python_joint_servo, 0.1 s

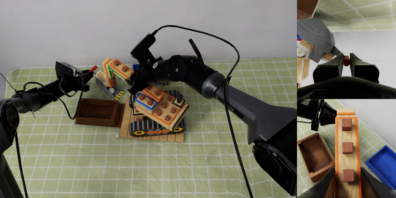R joints 35 117 -96 30 30 -35, 431 76 183, 41 62 -67, 82 -57 -2, 31. L joints 15 128 -72 70 -51 -47, 535 265 80, 75 -56 -36, 56 82 -11, 12. Camera 13 -3 711, 54 5 -84, 1 -100 -5
right.servo_j([0.603, 2.036, -1.681, 0.518, 0.527, -0.612])
right.gripper.move(0.031)
left.servo_j([0.270, 2.242, -1.261, 1.227, -0.888, -0.817])
left.gripper.move(0.012)

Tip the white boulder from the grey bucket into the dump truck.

right.servo_j([0.604, 1.996, -1.682, 0.483, 0.520, -0.573])
right.gripper.move(0.027)
left.servo_j([0.256, 2.225, -1.287, 1.235, -0.887, -0.832])
left.gripper.move(0.007)
